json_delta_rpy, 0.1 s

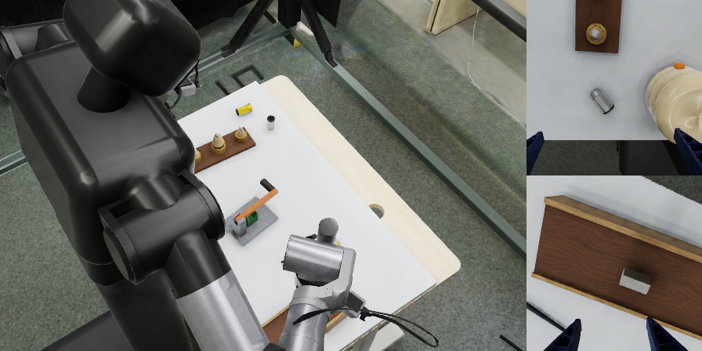R 243 -272 128, 13 6 -99, -90 -42 -14, 50. L 186 254 195, 17 0 -99, 2 -100 0, 103. Camera -134 -641 1369, 32 47 -83, 83 -56 0

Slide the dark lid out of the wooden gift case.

{"right": {"position": {"x": -1.9, "y": -1.3, "z": -9.3}, "rotation": {"roll": -0.1, "pitch": -0.3, "yaw": -6.2}, "grip": 0.47}}
